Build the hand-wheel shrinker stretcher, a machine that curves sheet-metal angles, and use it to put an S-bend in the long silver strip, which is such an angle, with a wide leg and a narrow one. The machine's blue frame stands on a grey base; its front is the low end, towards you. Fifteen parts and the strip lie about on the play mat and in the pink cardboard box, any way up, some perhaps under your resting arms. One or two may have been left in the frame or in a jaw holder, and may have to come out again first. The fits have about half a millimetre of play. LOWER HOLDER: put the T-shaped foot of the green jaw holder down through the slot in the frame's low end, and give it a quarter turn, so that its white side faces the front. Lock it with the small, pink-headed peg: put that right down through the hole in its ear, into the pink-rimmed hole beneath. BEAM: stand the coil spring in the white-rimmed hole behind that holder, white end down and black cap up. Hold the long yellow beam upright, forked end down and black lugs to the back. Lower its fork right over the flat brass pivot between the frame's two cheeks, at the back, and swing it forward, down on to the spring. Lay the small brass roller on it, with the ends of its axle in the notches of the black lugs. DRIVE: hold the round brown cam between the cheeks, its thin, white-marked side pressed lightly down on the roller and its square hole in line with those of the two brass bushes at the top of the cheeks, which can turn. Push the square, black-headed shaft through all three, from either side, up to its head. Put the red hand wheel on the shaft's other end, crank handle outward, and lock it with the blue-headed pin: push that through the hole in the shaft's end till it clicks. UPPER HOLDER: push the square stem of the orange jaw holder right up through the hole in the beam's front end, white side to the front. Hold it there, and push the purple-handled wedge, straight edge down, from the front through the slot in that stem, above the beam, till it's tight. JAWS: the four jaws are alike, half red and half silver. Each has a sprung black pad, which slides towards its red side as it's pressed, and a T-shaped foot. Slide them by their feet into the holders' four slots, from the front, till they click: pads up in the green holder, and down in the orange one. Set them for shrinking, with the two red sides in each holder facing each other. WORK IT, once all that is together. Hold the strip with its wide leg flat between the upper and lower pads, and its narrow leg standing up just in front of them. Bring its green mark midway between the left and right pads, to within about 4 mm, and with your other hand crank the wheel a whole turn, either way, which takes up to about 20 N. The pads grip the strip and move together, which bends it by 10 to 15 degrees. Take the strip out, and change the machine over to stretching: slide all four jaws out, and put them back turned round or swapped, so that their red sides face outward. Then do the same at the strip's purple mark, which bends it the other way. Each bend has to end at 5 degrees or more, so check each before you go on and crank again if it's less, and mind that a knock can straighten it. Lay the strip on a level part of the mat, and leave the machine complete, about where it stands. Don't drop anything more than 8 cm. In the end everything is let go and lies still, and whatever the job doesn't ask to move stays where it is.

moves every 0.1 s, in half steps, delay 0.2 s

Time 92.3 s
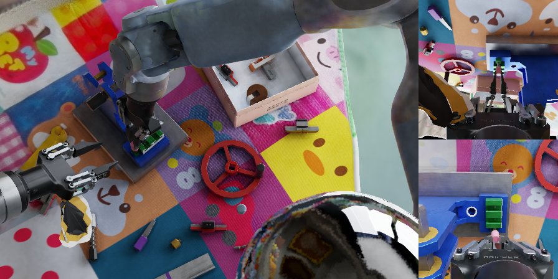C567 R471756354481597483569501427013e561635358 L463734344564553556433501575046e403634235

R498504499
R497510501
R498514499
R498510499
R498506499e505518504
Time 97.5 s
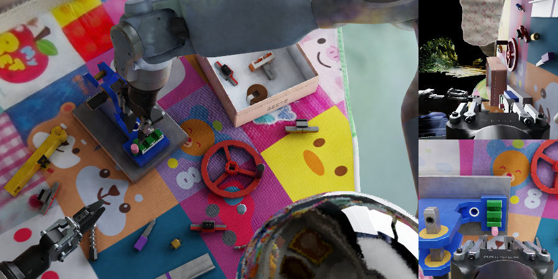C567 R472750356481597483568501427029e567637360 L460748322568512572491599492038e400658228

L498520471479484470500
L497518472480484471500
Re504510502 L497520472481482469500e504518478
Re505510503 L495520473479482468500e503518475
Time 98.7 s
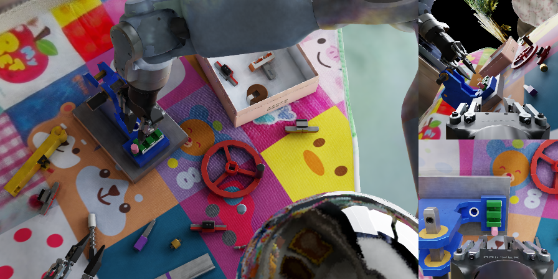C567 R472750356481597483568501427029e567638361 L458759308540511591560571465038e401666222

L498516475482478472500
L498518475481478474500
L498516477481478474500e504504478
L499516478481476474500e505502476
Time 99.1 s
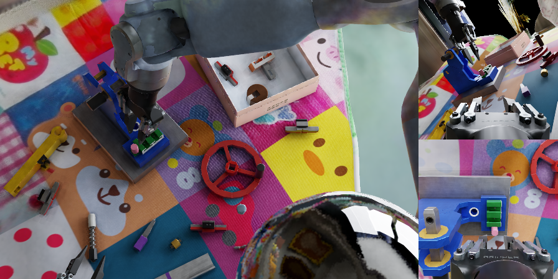C567 R472750356481597483568501427029e567638361 L457763304527517595578554468038e401667220

L498514481481474474500
L502512481482476472500
L499512482483476475500
L500514480481474475500
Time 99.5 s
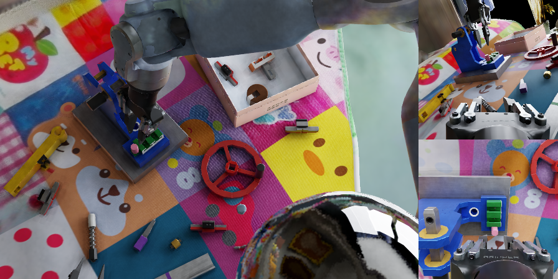C567 R472750356481597483568501427029e567638361 L456766300515525596591534477038e402668217

L501512483481474475500e504498478
L502510486482474476500e505498476
L499508488483472479500
L502508490483474479500
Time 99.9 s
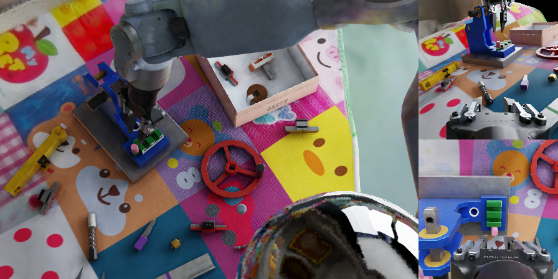C567 R472750356481597483568501427029e567638361 L455769297502537593598516492038e402667215

L503502495489484486500
L503502499493490490500
L494508499491486491500
L498510499490484489500e503504488
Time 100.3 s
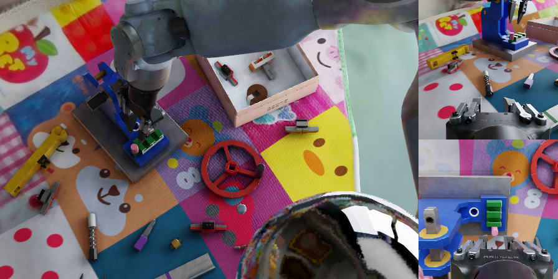C567 R472750356481597483568501427029e567638361 L455771295494545589600506504038e403668214

L501506503493488490500e505506485
L499502497495494496500
hold
hold
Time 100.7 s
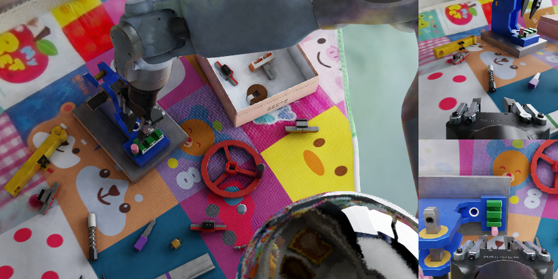C567 R472750356481597483568501427029e567638361 L454773296490550586599501511038e403668213

hold
hold
hold
hold
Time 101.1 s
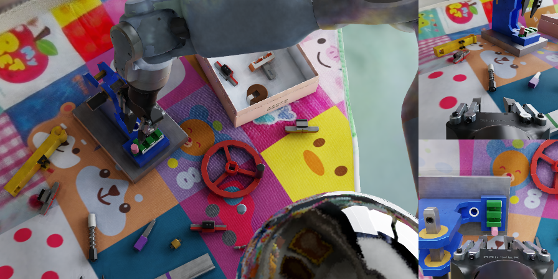C567 R472750356481597483568501427029e567638361 L454773295490551585599501511038e403668213

L499500517503498499500
L497502534503496499500
L500500529
L500504524502498501500
L496510522
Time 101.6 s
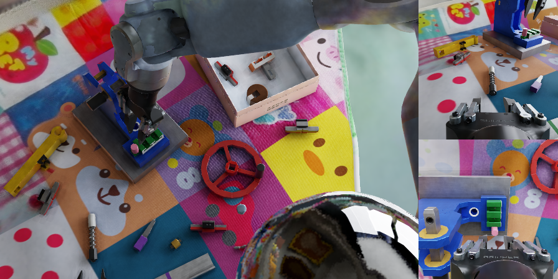C567 R472750356481597483568501427029e567638361 L454772300489550586599500513038e403670215

L499508526e504520502
L498504514502500501500e505514489
L496506509
L497510507
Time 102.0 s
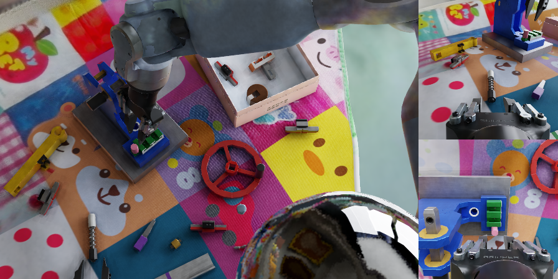C567 R472750356481597483568501427029e567638361 L454773304488549586599500514038e403672217

L499508513
L498506510
L498506510e503510495
L499506511e503512493
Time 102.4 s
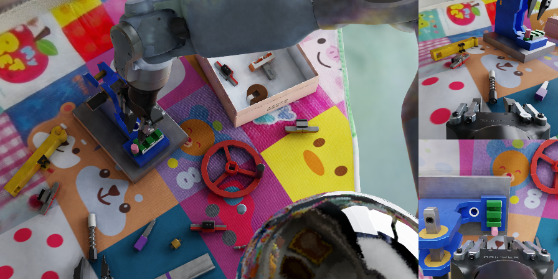C567 R472750356481597483568501427029e567638361 L453775305487549586599500514038e403674217

L498508504
L497506501
L500504500
hold
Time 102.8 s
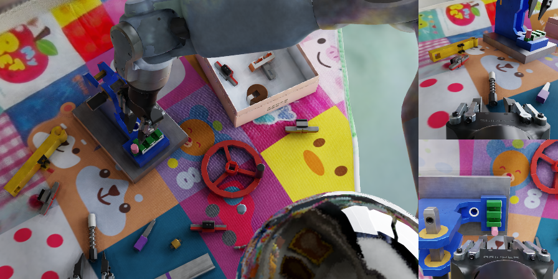C567 R472750356481597483568501427029e567638361 L453775307487549586599500514038e403675217

L502502501500500500462
L500502500500500500462
L500502500500500500473
L500502500499500502486
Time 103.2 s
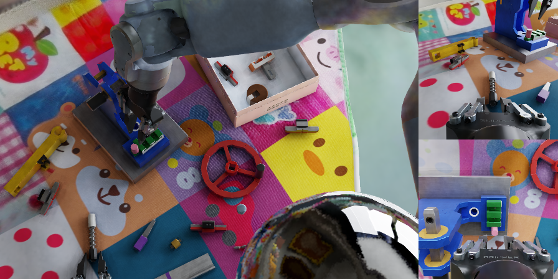C567 R472750356481597483568501427029e567638361 L453775307487549586599500514014e403675217

L500502500499500502486
L501502498500500500486
hold
hold
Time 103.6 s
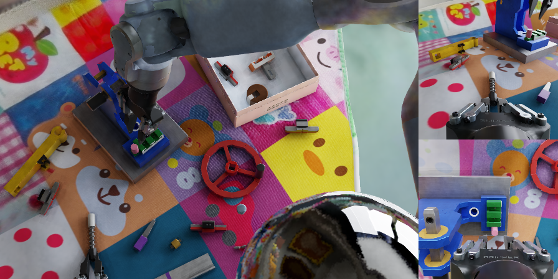C567 R472750356481597483568501427029e569638361 L453775307487549586599500515014e403675217

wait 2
R520482509502502505500 L500498500
R540462519505504513500 L500494500
R535462519505504513500 L503494499
R535462510503502508500 L502482501
R541458512501500507500e558462489 L502472501
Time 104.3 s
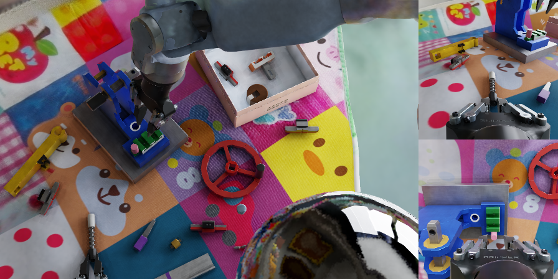C567 R478745360475596486566506425029e578635361 L453775307487549586599500515014e403674216

R539458520503502508500e554462488 L501472503
R547454522504502506500 L504458511504510500490e504470458
R556446522503502508500 L507444519511520501490e508452440
R558442527503504508500 L501452518513524501490
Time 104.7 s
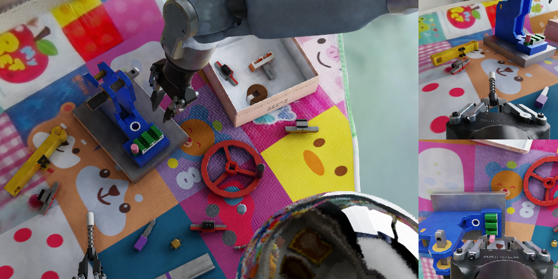C567 R486737363470594487564510424029e591629359 L454770307490549587599500511014e404670212

R554450521503502508500 L500472513512526503490
R540460514503500508500 L492482512511520505490
R541460517502502510500 L493484515511522505490
R544456518505504513500 L500480515511528505490
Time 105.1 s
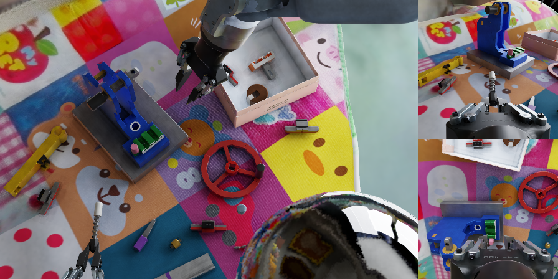C567 R497726369464593490562516423029e607626355 L455763310505542591600501494014e405663204

R536466517504504511500 L491484514509520504490
R514486502e524490487 L492482516511522505490
R502498496e500490496 L502480519513530506490
L495476524515532511490
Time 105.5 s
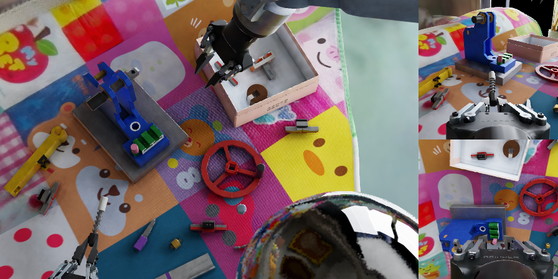C567 R504720372458590493559521422029e617626351 L457760312522536591597503476014e405661202

L494476526515532511490
L496476527512534512490
L498478528512534512490
L500476533514534513490
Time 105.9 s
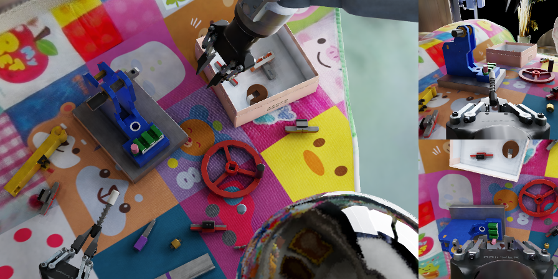C567 R504720372458590493559521422029e617625350 L458757315539531587589510456014e405660202

L501478531513534515490
L500476533512532517490e498516514
L502476534512532517490e497518516
L504478535512530517490
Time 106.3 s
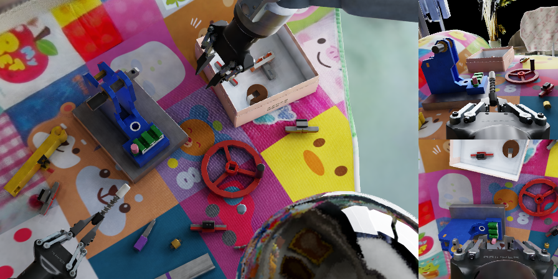C567 R503720371458590493559522422029e617625350 L459752320559529575572524434014e404662206

L505478533511530518490
L504476535511532518490
L503476537511532518490
L502478538510530520490
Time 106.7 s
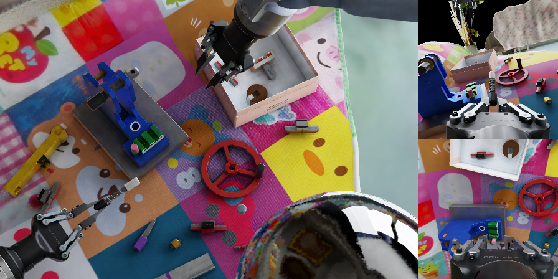C567 R503720371458590493559522422029e617625350 L461750324570531564554534423014e403665211

L504478539510528522490
L506478540511528525490e497518536
L506478540511528525490e498520539
L506476540511526523490
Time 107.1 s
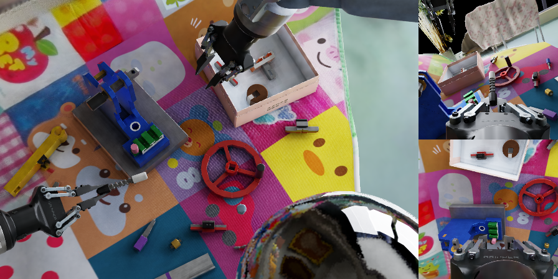C567 R503720371458590493559522422029e617625350 L462746331578541547526547416014e401667220

L506480538509526524490
L506480538510526527490
L506480540511526529490
L506480538509524528490
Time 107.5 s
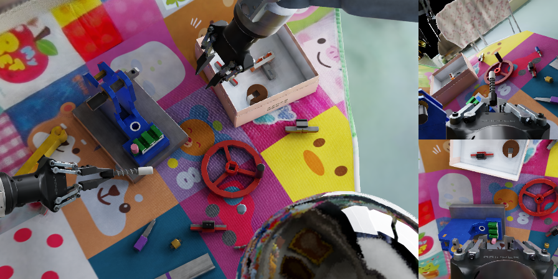C567 R503720371458590493559522422029e617625350 L464743338578552534501554416014e401669229

L508480539509522528490e503506546
L507482536511522529490e504508544
L509482537511520529490
L510484536510520531490
